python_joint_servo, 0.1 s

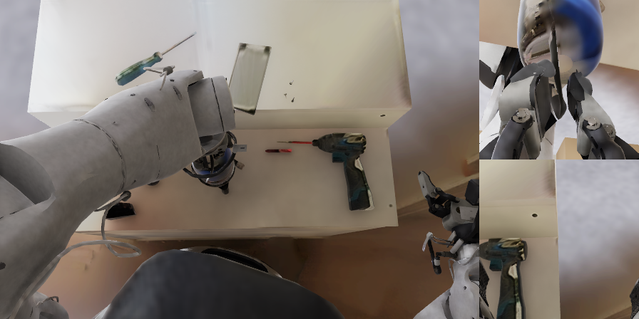R joints -87 -76 122 -127 -49 -27 61, 454 -351 266, 93 25 -28, 26 -97 -1, 120. L joints 108 98 -109 -108 -133 32 -31, 356 108 242, 1 0 -100, 52 -85 0, 10. Camera 194 -4 984, 22 7 -97, 29 -96 0
right.servo_j([-1.513, -1.334, 2.130, -2.216, -0.852, -0.473, 1.062])
right.gripper.move(0.120)
left.servo_j([1.883, 1.705, -1.905, -1.892, -2.315, 0.555, -0.534])
left.gripper.move(0.010)

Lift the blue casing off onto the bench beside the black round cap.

left.servo_j([1.882, 1.705, -1.907, -1.894, -2.317, 0.554, -0.530])
left.gripper.move(0.000)
